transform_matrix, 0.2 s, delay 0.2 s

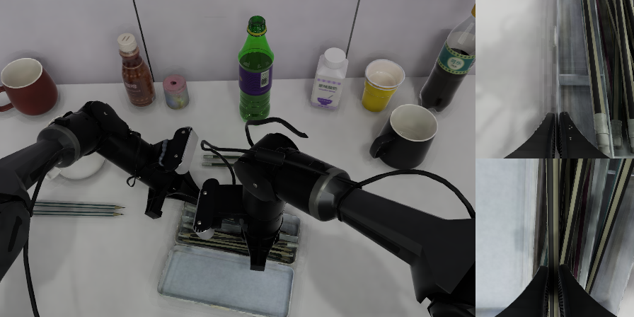R 281 -22 59, 0 3 -100, 99 -11 -1, 6. L 372 81 28, -15 -65 -75, -98 20 2, 2. Camera 5 1 713, 55 1 -84, 0 -100 -1
right matrix: 0.108 0.994 -0.003 0.281 0.994 -0.108 0.033 -0.022 0.032 -0.007 -0.999 0.059; gripper: 0.006
left matrix: -0.140 -0.979 -0.150 0.372 -0.735 0.205 -0.647 0.081 0.664 0.020 -0.748 0.028; gripper: 0.002

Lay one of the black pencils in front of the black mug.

right matrix: 0.108 0.994 -0.006 0.279 0.994 -0.107 0.031 -0.032 0.030 -0.010 -1.000 0.065; gripper: 0.000
left matrix: -0.140 -0.979 -0.151 0.372 -0.735 0.205 -0.647 0.081 0.664 0.020 -0.748 0.028; gripper: 0.000
